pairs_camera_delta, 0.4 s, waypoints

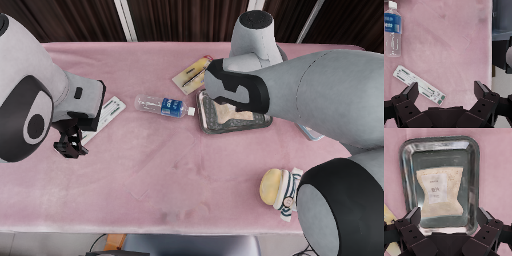R 144 -99 856, 3 40 92, 8 91 -40, 85. L -239 10 606, 2 38 93, -7 92 -38, 85. Camera 868, -2 -40 -92

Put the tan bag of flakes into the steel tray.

R: position x=-1 y=+3 z=-8 rotation rx=-0.1 ry=-1.3 rz=+0.2
